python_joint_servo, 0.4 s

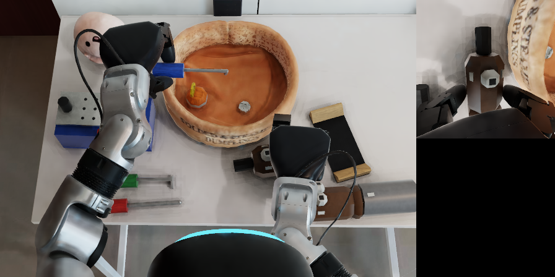R joints -16 -12 39 4 -79 49 12, 331 -85 29, 26 3 -97, 95 16 26, 49, tips -17 55 129, -18 113 126, -50 44 58. L joints -49 23 -30 19 43 36 -22, 428 101 133, 14 -33 -93, 98 -10 18, 21, tips 8 70 122, 10 97 128, 46 41 54. Camera 1 3 849, 40 4 -92, 3 -100 -3
right.servo_j([-0.280, -0.210, 0.682, 0.077, -1.371, 0.851, 0.203])
right.gripper.move(0.049)
right.move_thumb(-0.017, 0.055, 0.129)
right.move_index(-0.018, 0.113, 0.126)
right.move_middle(-0.050, 0.044, 0.058)
left.servo_j([-0.857, 0.393, -0.516, 0.333, 0.754, 0.636, -0.382])
left.gripper.move(0.021)
left.move_thumb(0.008, 0.070, 0.122)
left.move_index(0.010, 0.097, 0.128)
left.move_middle(0.046, 0.041, 0.054)

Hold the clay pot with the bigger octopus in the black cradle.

right.servo_j([-0.289, -0.234, 0.693, 0.014, -1.406, 0.871, 0.294])
right.gripper.move(0.002)
right.move_thumb(-0.017, 0.055, 0.128)
left.servo_j([-0.973, 0.335, -0.575, 0.271, 0.823, 0.808, -0.520])
left.gripper.move(0.006)
left.move_index(0.010, 0.098, 0.129)
